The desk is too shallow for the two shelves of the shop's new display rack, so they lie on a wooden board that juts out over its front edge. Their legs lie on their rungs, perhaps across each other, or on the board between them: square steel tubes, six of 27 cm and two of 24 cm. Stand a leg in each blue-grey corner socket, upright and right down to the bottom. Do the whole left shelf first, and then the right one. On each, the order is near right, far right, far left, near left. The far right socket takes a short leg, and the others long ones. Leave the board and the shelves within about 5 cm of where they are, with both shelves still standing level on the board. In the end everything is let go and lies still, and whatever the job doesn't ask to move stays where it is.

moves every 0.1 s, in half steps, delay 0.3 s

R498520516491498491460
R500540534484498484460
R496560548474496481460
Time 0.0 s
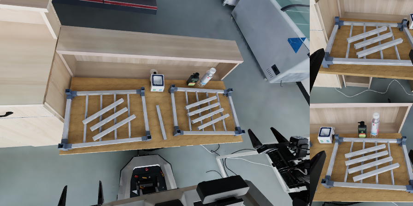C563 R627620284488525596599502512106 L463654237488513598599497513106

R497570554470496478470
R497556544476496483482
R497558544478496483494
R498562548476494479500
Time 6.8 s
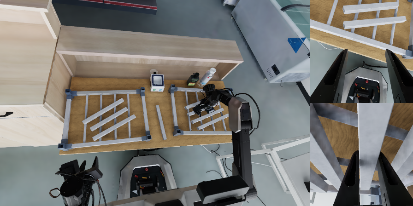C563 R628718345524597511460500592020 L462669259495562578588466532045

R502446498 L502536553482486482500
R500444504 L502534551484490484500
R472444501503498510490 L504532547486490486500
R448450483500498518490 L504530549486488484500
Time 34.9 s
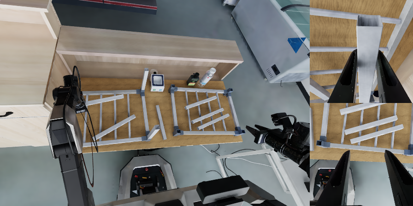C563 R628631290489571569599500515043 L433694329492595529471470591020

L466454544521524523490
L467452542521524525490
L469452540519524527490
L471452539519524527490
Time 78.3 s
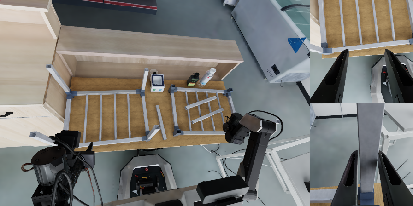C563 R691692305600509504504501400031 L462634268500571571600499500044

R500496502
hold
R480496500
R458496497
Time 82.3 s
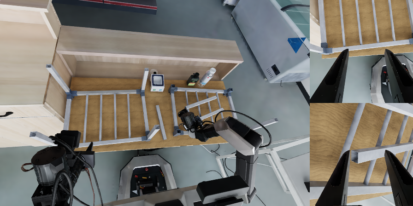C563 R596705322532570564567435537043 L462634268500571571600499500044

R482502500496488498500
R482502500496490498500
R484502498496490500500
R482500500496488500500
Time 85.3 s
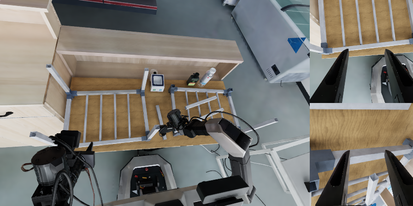C563 R561710317493587548460453579043 L462634268500571571600500500044

R489514493498466482500
R489514493498466482500
R491514493498466484500
R491512493498466484500
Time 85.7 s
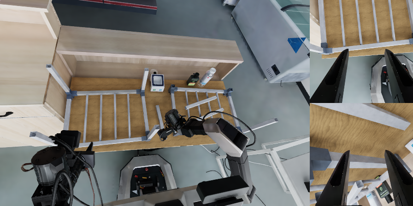C563 R558712316492589545436461566043 L462634268500571571600500500044

R493512493500466484500
R491512495500466484500
R493514495500466482500
R493512495500466482500
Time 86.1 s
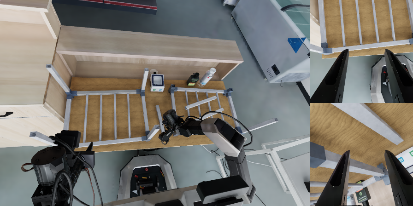C563 R556713315492590542417470548043 L462634268500571571600500500044

R493512495500464484500
R493512495502464484500
R494514497504466484500
R495514495504466484500
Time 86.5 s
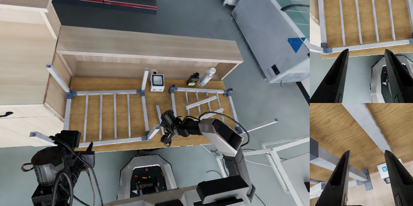C563 R555715314492591541405481524043 L462634268500571571600500500044

R494514497504466486500
R494512499504468486500
R496512500503472488500
R496512498503476490500
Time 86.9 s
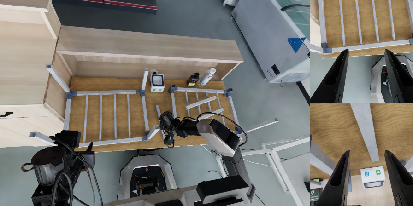C563 R553716313492591541400491498043 L462634268500571571600500500044

R498508498503488494500
R502506498
R502506498
R502504500
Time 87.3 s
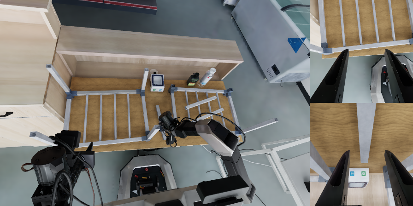C563 R552718313490590542402499480043 L462634268500571571600500500044

R502504500
R502504500
hold
hold
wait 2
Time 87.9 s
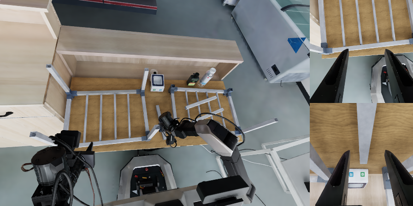C563 R552718313491590542402499479043 L462634268500571571600500500044

R499518506
R499532510
R501540510
R501530508498500498500
R503522510
R501518510
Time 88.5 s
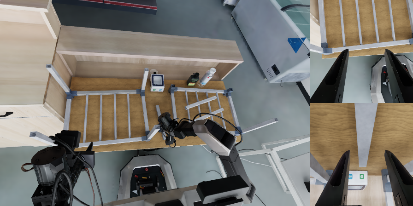C563 R551722313491590542402500479043 L462634268500571571600500500044

R501518510
R501518510
R501512508
R501510508
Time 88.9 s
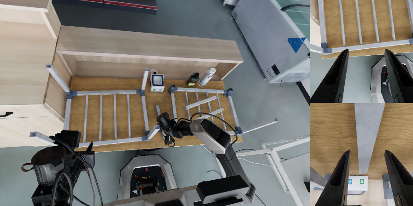C563 R551726315492590542402501478043 L462634268500571571600500500044

R501512508
R501510508
R501508504498500500460
R501502504498500500460
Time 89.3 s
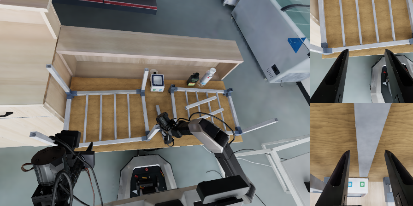C563 R551728316492590542402501478043 L462634268500571571600500500044

R500500504500500502470
R502500502500500502481
R502500502500500500481
R502498502500500500481
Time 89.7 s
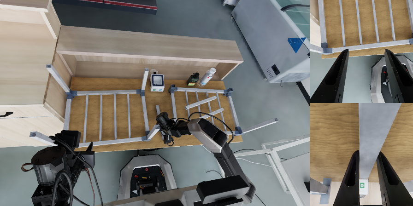C563 R551729317492590542402501478020 L462634268500571571600500500044

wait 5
R500466500
R500432500
R505398505500506504490
R506374517505514509490
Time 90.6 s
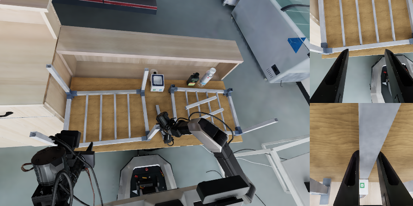C563 R551729317492591542402501478020 L462634268500571571600500500044

R519390529506526515490
R532416534506534517490
R548446534504538517490
R552460533504538515490
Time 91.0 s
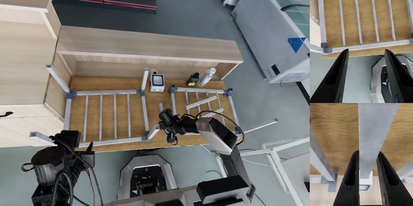C563 R554715316493592540401500484020 L462634268500571571600500500044

R553466531504538515490
R550466534506538517490
R552470535506538517490
R552472535508540517490
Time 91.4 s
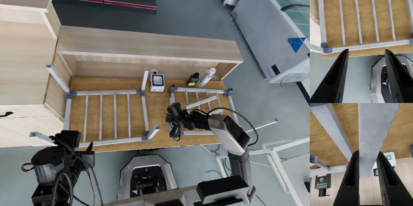C563 R562706322495590543401490509020 L462634268500571571600500500044

R552474537508538517490
R552476535508536517490
R556476537508538517490
R556476537508538517490
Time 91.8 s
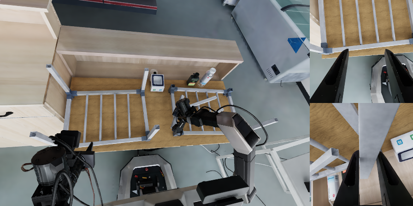C563 R572702328497588547409479535020 L462634268500571571600500500044

R556476539510538517490
R556476539512536518490
R556476539512536518490
R558478537512536518490
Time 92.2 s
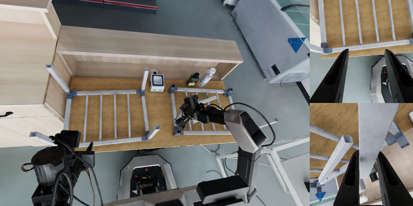C563 R582699335500586551424467555020 L462634268500571571600500500044

R558478539512536518490
R560478538514536518490
R562476540514536518490
R562476538514536518490
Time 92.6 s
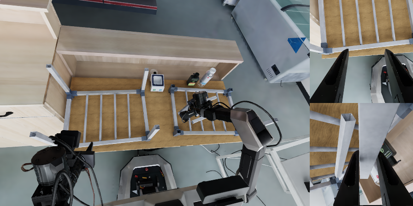C563 R593696342503583556444455569020 L462634268500571571600500500044

R562476540516534518490
R562478540518534518490
R564476538518534518490
R566478536518534518490
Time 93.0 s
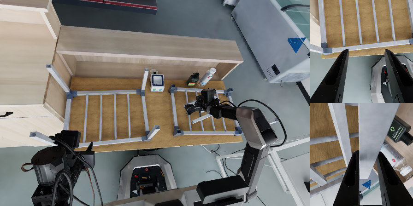C563 R604693348507579561468444576020 L462634268500571571600500500044

R566478536518534518490
R566478536518532518490
R566480536518532516490
R568478539522532519490
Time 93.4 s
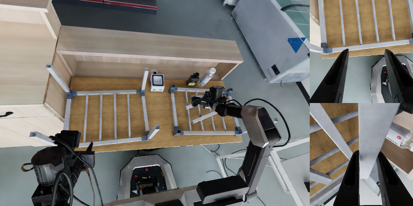C563 R616689355513573567494433574020 L462634268500571571600500500044

R568480537522532519490
R572484533520532517490
R570482533522530517490
R570480533524528519490
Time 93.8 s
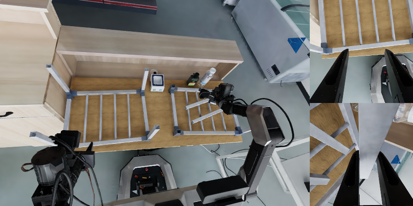C563 R628684362519565573519424563020 L462634268500571571600500500044

R571482531524528519490
R573482531524528521490
R571482531524526521490
R573482529526524521490
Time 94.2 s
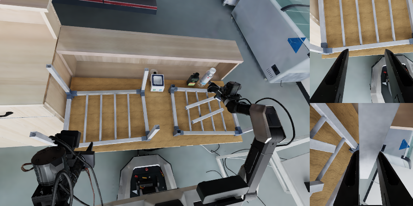C563 R641681368526557578540420545020 L462634268500571571600500500044

R571482527525522523490
R571484525525522523490
R571484525525518525490
R567484526527516526490
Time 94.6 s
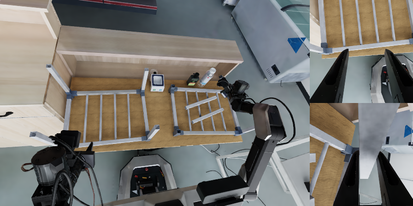C563 R654677374531549582559423524020 L462634268500571571600500500044

R568488523527512528490
R562490522525506529490
R543496511514504518490
R537494511514502518490
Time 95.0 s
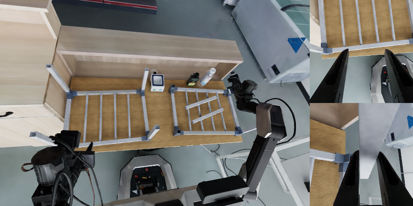C563 R666674378532540586575434503020 L462634268500571571600500500044

R531492514517496524490
R527490513516496518490
R533494508514498516490
R525496509514494520490
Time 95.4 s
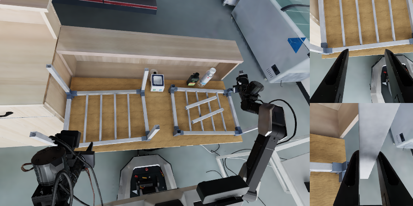C563 R673674381526536590585447496020 L462634268500571571600500500044

R521496509512492520490
R520498504507496511490
R516496504508496513490
R511494507510492519490
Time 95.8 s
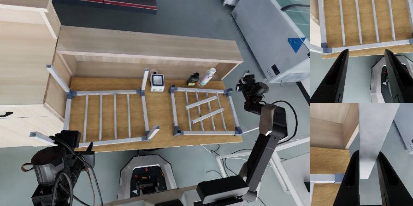C563 R677672383517530594592460496020 L462634268500571571600500500044

R515494508510490519490
R519496506510492519490
R518500504508492519490
R512502503505494511490
